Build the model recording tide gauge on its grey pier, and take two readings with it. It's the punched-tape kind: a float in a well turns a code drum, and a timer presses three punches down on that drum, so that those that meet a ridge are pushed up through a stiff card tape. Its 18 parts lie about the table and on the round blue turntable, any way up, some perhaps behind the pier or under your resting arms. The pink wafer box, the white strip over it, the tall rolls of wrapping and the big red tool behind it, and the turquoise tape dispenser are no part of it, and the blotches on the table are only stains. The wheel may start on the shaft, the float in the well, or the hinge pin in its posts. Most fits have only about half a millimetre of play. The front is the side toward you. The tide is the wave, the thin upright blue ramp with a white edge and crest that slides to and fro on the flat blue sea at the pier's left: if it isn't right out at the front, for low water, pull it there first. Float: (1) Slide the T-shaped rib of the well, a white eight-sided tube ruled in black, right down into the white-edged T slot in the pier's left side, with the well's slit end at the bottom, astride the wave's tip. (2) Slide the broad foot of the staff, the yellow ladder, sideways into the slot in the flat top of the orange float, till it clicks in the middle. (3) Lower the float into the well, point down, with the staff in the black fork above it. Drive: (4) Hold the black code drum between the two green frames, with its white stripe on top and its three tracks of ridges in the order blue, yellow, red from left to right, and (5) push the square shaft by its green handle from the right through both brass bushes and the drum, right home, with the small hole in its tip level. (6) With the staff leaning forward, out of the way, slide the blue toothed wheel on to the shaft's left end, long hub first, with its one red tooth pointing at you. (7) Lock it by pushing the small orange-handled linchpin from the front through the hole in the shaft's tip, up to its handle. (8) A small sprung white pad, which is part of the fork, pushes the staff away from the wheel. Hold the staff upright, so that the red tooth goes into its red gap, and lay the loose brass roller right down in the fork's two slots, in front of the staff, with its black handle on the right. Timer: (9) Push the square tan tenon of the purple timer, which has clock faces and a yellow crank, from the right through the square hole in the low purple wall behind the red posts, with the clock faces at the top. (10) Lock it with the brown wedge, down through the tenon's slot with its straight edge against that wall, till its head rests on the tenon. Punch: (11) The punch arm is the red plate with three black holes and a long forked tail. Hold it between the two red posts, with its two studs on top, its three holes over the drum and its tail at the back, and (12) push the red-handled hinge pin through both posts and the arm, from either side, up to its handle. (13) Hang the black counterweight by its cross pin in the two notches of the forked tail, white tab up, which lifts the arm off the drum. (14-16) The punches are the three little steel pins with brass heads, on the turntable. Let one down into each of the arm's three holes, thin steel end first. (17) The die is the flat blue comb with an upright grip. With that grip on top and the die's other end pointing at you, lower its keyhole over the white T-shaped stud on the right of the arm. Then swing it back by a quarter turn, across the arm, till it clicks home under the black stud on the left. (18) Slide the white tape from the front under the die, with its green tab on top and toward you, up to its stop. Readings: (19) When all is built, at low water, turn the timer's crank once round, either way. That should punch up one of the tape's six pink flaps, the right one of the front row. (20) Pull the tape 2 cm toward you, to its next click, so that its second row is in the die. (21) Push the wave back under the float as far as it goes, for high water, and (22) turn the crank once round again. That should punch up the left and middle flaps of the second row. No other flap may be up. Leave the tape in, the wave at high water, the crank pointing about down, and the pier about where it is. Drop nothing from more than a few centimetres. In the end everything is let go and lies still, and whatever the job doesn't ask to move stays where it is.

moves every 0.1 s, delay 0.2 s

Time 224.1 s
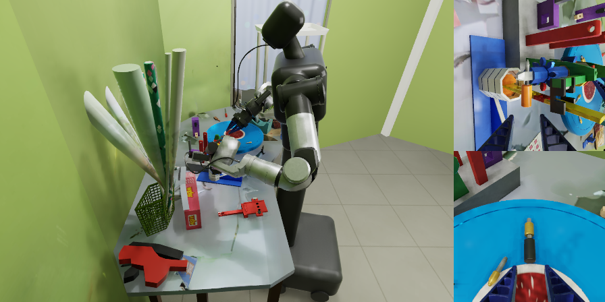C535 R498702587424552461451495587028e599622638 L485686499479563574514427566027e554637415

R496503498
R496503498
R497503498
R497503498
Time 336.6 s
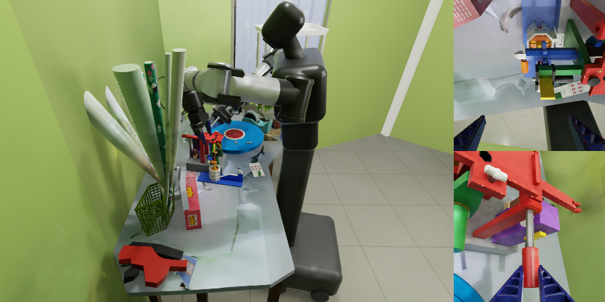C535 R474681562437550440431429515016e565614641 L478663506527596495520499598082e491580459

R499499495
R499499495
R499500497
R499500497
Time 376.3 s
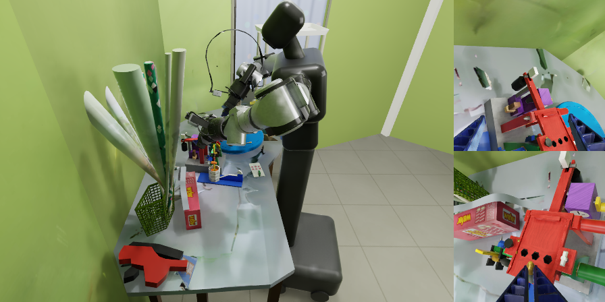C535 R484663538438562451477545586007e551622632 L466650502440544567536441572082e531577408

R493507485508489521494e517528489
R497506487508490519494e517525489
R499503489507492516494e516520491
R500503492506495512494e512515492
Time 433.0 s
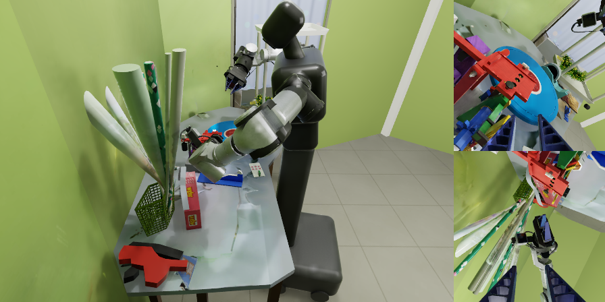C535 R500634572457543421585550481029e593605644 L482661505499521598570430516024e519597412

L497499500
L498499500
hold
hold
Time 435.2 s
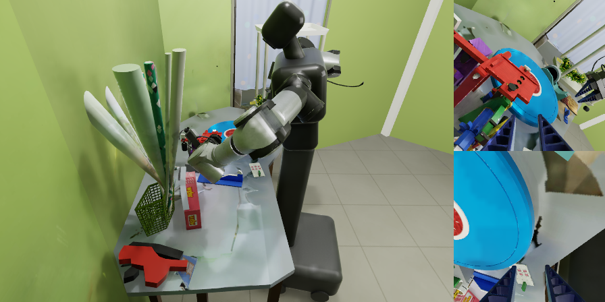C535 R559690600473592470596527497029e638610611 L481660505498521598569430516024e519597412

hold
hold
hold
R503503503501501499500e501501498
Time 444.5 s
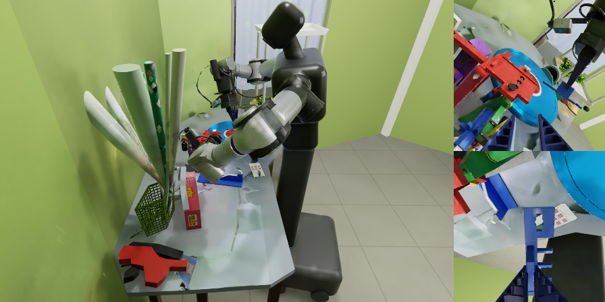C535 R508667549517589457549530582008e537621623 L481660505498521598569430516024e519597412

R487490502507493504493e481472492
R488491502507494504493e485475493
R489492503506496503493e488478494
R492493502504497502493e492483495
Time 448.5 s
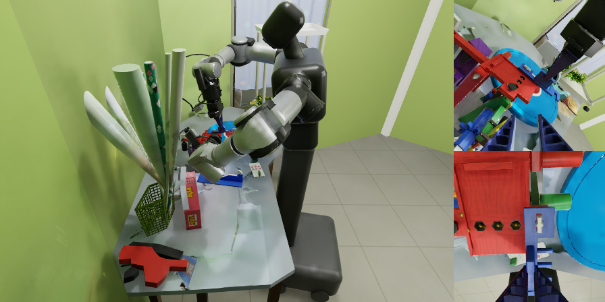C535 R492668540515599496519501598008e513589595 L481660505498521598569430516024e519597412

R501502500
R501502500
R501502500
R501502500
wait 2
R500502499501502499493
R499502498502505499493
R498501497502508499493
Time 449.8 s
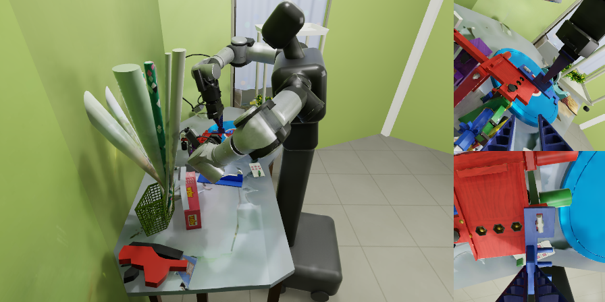C535 R491669539516599497532498595008e513589593 L481660505498521598569430516024e519597412

hold
hold
hold
hold
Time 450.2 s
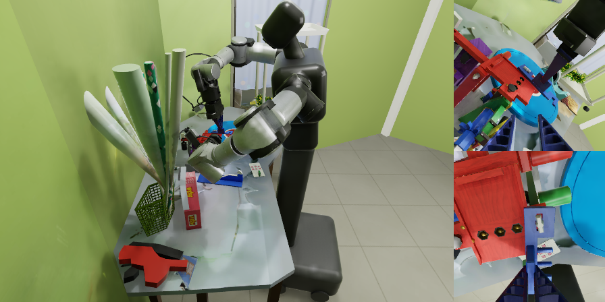C535 R491669539516599497536497593008e513589593 L481660505498521598569430516024e519597412

R498500499501505500493
R497500497501510500493
R497500497501512500493
R496500497501512499493
R496500498501511499493
R497501498502511500493
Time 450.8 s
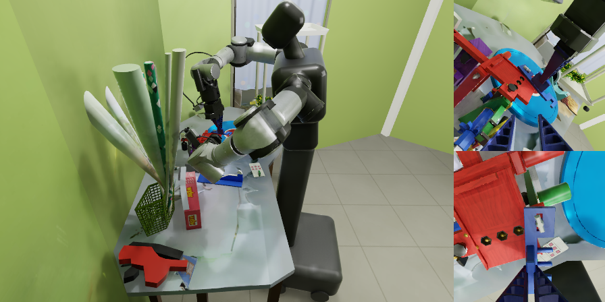C535 R490669537516599496550495586008e513589593 L481660505498521598569430516024e519597412

R496501497502512500493
R496501497502512499493
R496501498502512499493
R496501498502512500493
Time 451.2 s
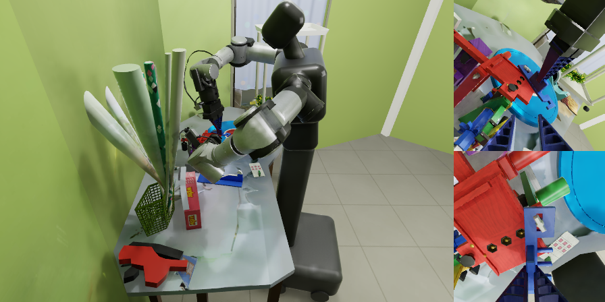C535 R489669536516599496565493576008e512589592 L481660505498521598569430516024e519597412

R496501498502512500493
R496501499502512500493
R496501499502512500493
R496501499502512500493
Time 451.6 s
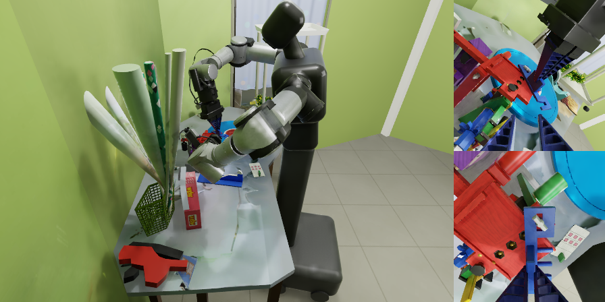C535 R487669535516599495577491563008e512589591 L481660505498521598569430516024e519597412

R495501499502512499493
R495501499502513499493
R495501500502513500493
R496501500502512500493
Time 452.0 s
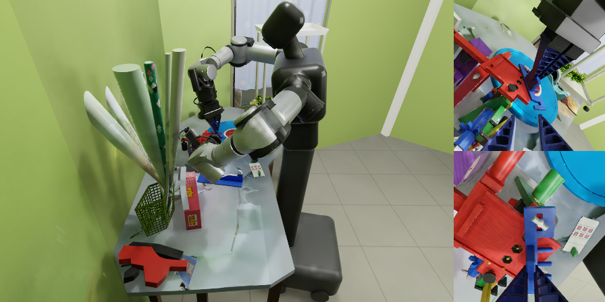C535 R485670534516599495589488545008e512588590 L481660505498521598569430516024e519597412

R496500500502512500493
R495500500502512500493
R497500501501507500493
R497500501501507500493
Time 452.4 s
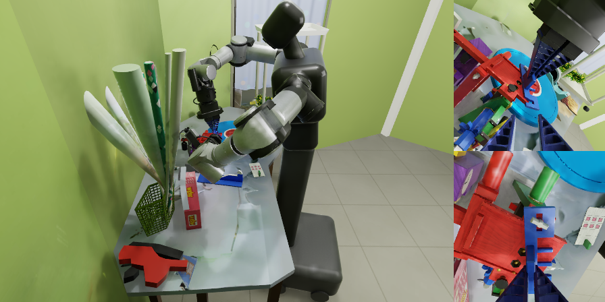C535 R484670534515599495594487530008e512588590 L481660505498521598569430516024e519597412

R496500501502511500493
R496500501502510499493
R496501501502510499493
R495501501502512500493
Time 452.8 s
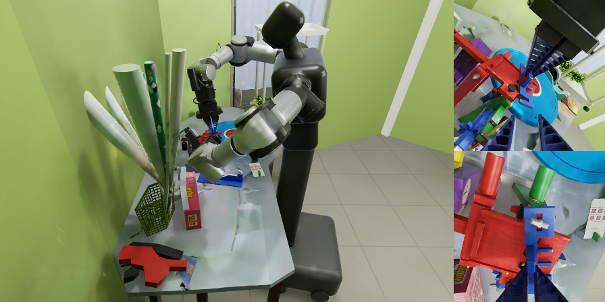C535 R482670534515599495597486518008e512587590 L481660505498521598569430516024e519597412

R497500501501508500493
R497500502501508500493
R496501502502511500493
R496501502502510500493
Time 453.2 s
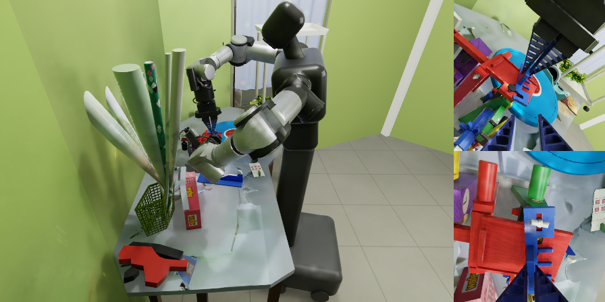C535 R481670534515599495599486503008e512587590 L481660505498521598569430516024e519597412

R496501502502509500493
R496501502502509500493
R497501502501508500493
R497501502501508500493
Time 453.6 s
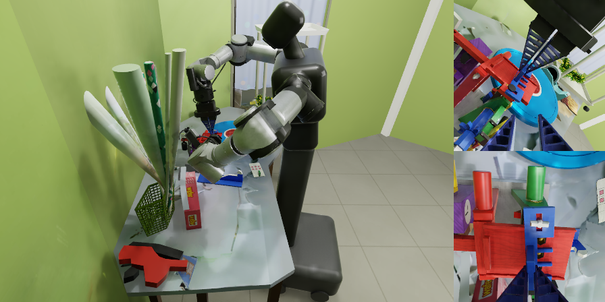C535 R479670535514599495598485488007e512586590 L481660505498521598569430516024e519597412

R497500502501507500493
R499500502501504500493
hold
hold
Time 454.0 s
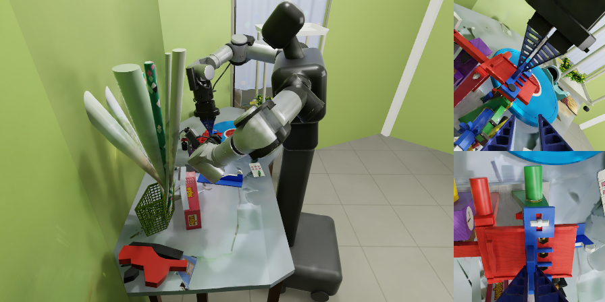C535 R479670535514599495597486480007e512586590 L481660505498521598569430516024e519597412

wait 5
R499501501500500500517
R499501501500500500517
R500501501500500500512
hold
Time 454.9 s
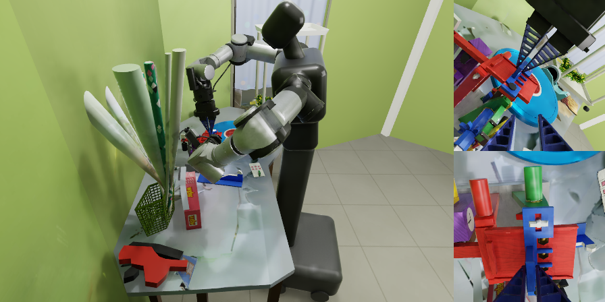C535 R479671535514599495597485480022e512586590 L481660505498521598569430516024e519597412

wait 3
R499492500
R498485501
R496477500500500500505
R495475500500500500505
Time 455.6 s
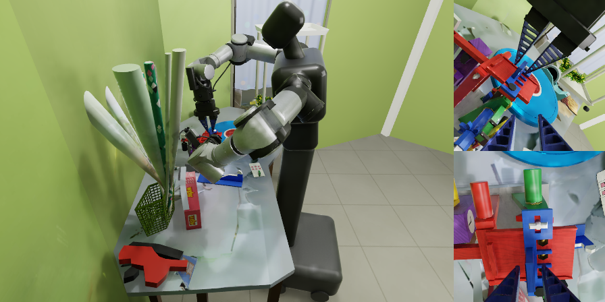C535 R478668536514599495597485480023e512585590 L481660505498521598569430516024e519597412

R496484499
R498494499
hold
hold
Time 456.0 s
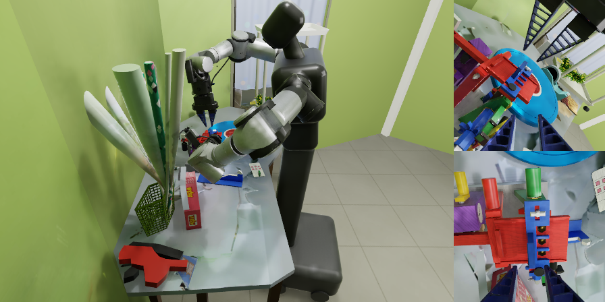C535 R477662536514599495597485480027e513582589 L481660505498521598569430516024e519597412

R502499499e500499500
R507501496500497501500e501498502
R514503494501493502500e501497504
R522505493501490503500e502497505
R528506491501489504500e502496508
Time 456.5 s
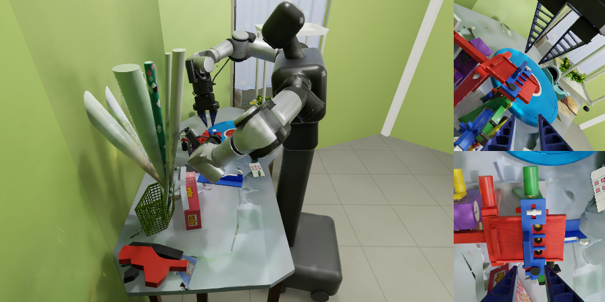C535 R480663535513599496598487484027e513581591 L481660505498521598569430516024e519597412

R534506490501487504500e503495507
R537506490500486503500e503494507
R539505492499486503500e503495508
R538505495499487502500e503495508
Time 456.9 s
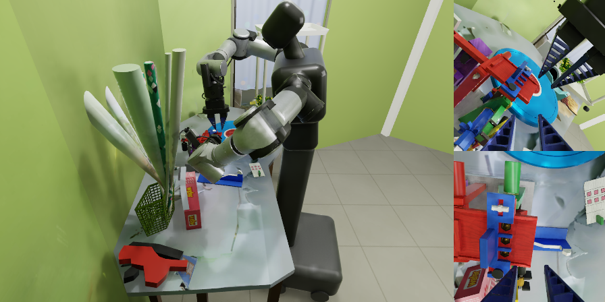C535 R493665531508600499600492501027e514580593 L481660505498521598569430516024e519597412

R535504496499488501500e503496507
R527503499499491501500e502497506
R518502500499495501500e502498505
R507501500e501498502
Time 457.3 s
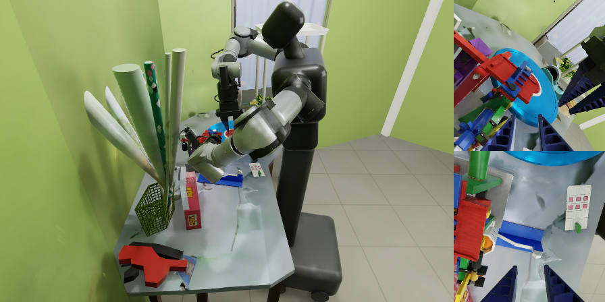C535 R507667529506600498598495517027e515578596 L481660505498521598569430516024e519597412

hold
hold
hold
hold
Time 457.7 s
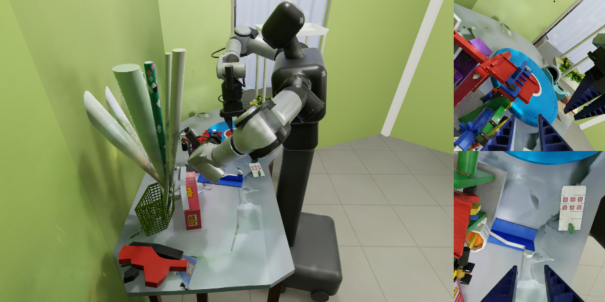C535 R508667529505600498598495518027e515579597 L481660505498521598569430516024e519597412

R501503501e500503501
R502513503e499511503
R505526506e498522506
R511537507500499499500e498533509
R517544506499498499500e500542510
R523549504497499498500e503548512
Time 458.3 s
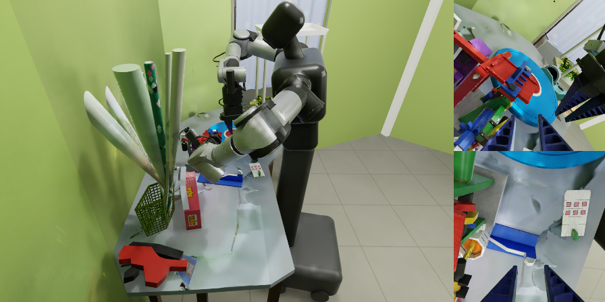C535 R509676531504600498598497519027e515587599 L481660505498521598569430516024e519597412

R529550500496499498500e508552513
R535548495495499498500e512554512
R539543490493500498500e517553511
R541537486491501498500e521551510
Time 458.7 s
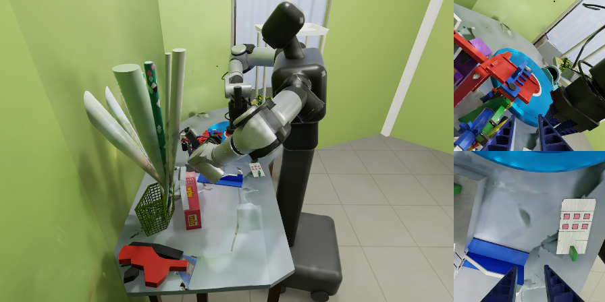C535 R518696531504600492598498521027e518606604 L481660505498521598569430516024e519597412

R541529483491501498500e524546508
R538521481492501498500e524540505
R532514482492502499500e522532503
R524509486494502499500e518523503
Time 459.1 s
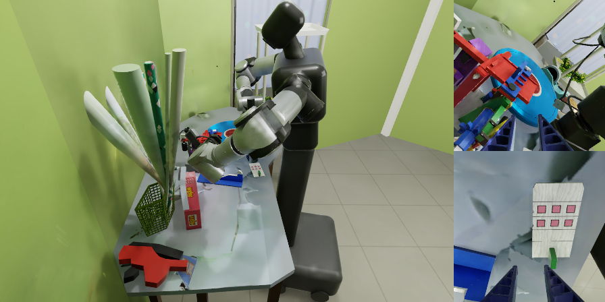C535 R533709525504598480598499519027e526624607 L481660505498521598569430516024e519597412

R516504492497501499500e511514501
R506501496e504506500
R502500498
hold
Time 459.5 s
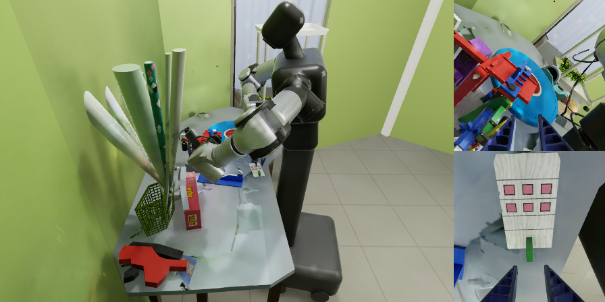C535 R539711521504597475598500517027e531632608 L481660505498521598569430516024e519597412

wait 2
R499504497
R498508495499500501500
R499512496
R502514497
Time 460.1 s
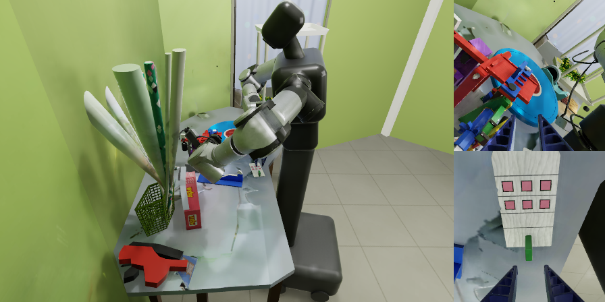C535 R539712520504596474598501517027e532633607 L481660505498521598569430516024e519597412

R501511498
R501511498
R500512497
R501508499
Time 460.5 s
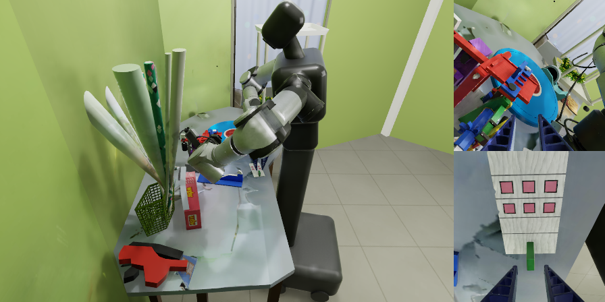C535 R539717518503596474598501517027e533635605 L481660505498521598569430516024e519597412

R501507500
R501508499
R501508499
R500506499
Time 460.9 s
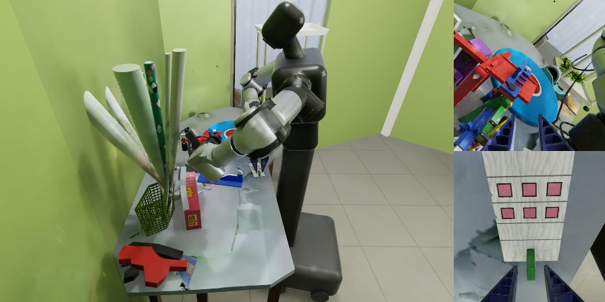C535 R539720518504596474598501517027e533637604 L481660505498521598569430516024e519597412

R500503499
hold
R500501500500500500472
R500501501500500500472
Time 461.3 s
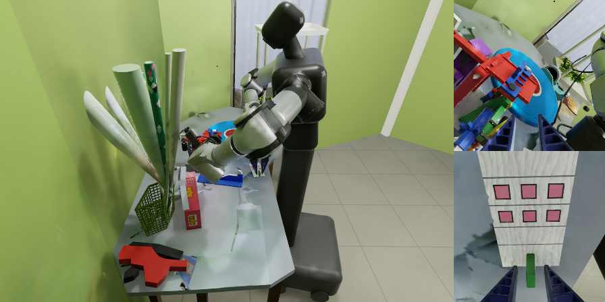C535 R539721517504596474598501517027e534637604 L481660505498521598569430516024e519597412

R500501501500500500486
R500501501500500500493
R500501501500500500493
R500501501500500500493
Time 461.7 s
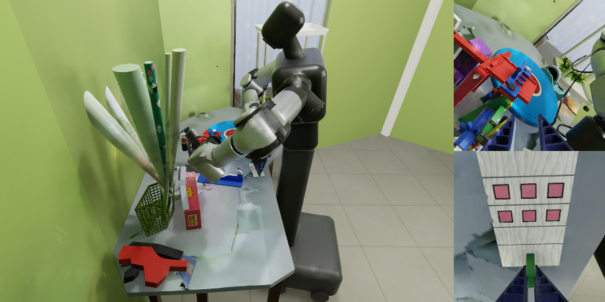C535 R539721517504596473598501517008e534637604 L481660505498521598569430516024e519597412

R500494501
R500487501
R500478499
R499474498
R499483498
R499493498
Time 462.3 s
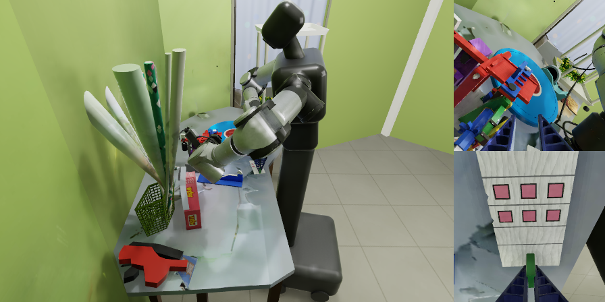C535 R540715518504597474598501517008e532635605 L481660505498521598569430516024e519597412

R500498500
R499498499
R499498499
R499498499
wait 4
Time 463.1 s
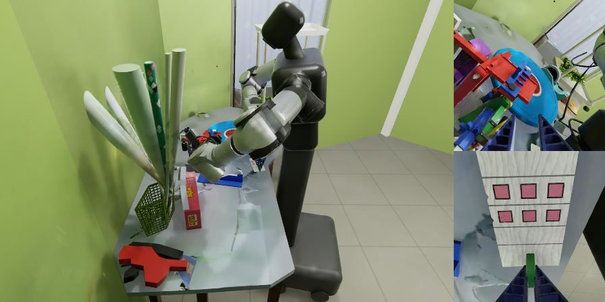C535 R539713517504596474598501518008e531633606 L481660505498521598569430516024e519597412

R500495506500497499493
R500491512501493499493
R497485518501489500493
R498480521500486499493
R496477524500485499493
R495476524500484499493
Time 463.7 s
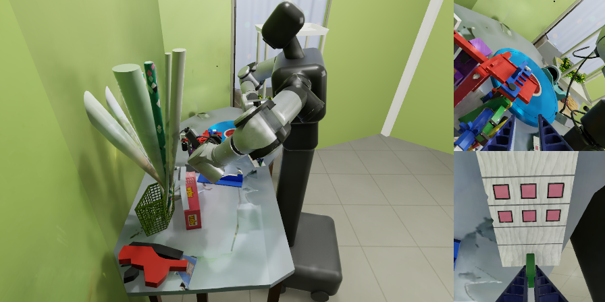C535 R540707525510597476595498533008e529626610 L481660505498521598569430516024e519597412

R494476522500483499493
R493476519500483499493
R491476516499484499493
R488477514499484499493
